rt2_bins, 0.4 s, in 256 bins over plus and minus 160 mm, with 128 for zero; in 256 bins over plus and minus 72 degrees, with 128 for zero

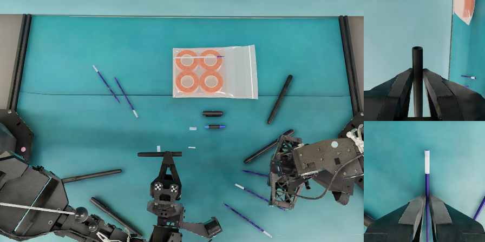R -56 -211 12, 0 -2 -100, -98 21 -1, 2. L -31 33 103, 99 -10 1, 1 3 -100, 9. Camera -167 7 801, 30 0 -95, 1 -100 0

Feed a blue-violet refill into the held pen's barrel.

0 128 128 148 128 128 126 255 128 128 128 128 128 128 255
